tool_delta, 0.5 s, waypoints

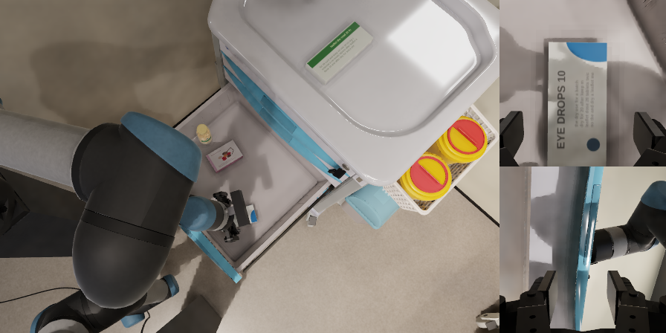R -318 1189 1, 63 -65 42, -55 -76 -36, 36. L -50 1059 104, 25 97 7, 26 0 -97, 75. Camera 755, 0 97 24, 100 0 0

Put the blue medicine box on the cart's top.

R500500500500500500499 L499498550500500500501
